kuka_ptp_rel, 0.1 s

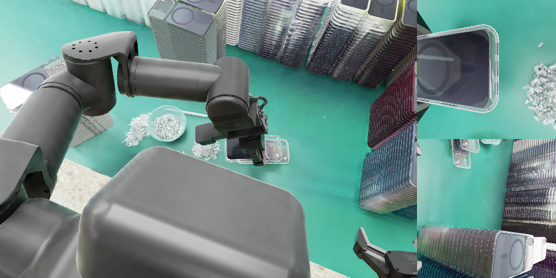R joints 54 -8 -41 -160 -23 48 31, 255 -322 209, 78 23 -58, 28 -96 0, 107. L joints -68 22 -85 -97 -101 -66 -16, 386 -35 69, 14 -35 -93, 92 39 0, 75. Camera 55 -17 854, 35 15 -92, 38 -92 0

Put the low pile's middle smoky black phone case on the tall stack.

L: PTP_REL {A1 -0.11, A2 2.81, A3 1.11, A4 -3.71, A5 2.53, A6 -1.13, A7 -1.96}
L: GRIP(61.4)
